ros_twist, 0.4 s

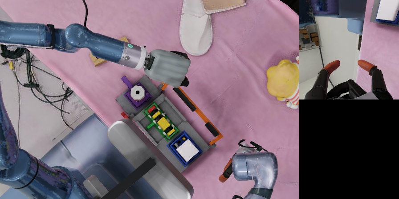R 354 -169 209, -76 -20 -62, 63 5 -78, 40, tips 28 99 120, 23 131 140, 4 69 73, -14 77 68, -33 79 67. L 437 136 245, 31 8 -95, 34 -94 3, 43, tips -17 89 124, -3 127 151, 7 71 81, 25 77 72, 45 80 77. Camera 223 -9 1374, 10 11 -99, 74 -67 0

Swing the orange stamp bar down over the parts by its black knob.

right_twist: {linear: {x: 0.000, y: 0.000, z: 0.000}, angular: {x: 0.00, y: 0.00, z: 0.00}}
right_gripper: {position: 0.045}
right_thumb: {thumb_x: 0.000, thumb_y: 0.000, thumb_z: 0.000}
right_index: {index_x: 0.000, index_y: 0.000, index_z: 0.000}
right_middle: {middle_x: 0.000, middle_y: 0.000, middle_z: 0.000}
right_ring: {ring_x: 0.000, ring_y: 0.000, ring_z: 0.000}
right_little: {little_x: 0.000, little_y: 0.000, little_z: 0.000}
left_twist: {linear: {x: 0.042, y: -0.002, z: -0.079}, angular: {x: 0.06, y: -0.01, z: -0.39}}
left_gripper: {position: 0.051}
left_thumb: {thumb_x: 0.000, thumb_y: 0.000, thumb_z: 0.000}
left_index: {index_x: 0.000, index_y: 0.000, index_z: 0.000}
left_middle: {middle_x: 0.000, middle_y: 0.000, middle_z: 0.000}
left_ring: {ring_x: 0.000, ring_y: 0.000, ring_z: 0.000}
left_little: {little_x: 0.000, little_y: 0.000, little_z: 0.000}
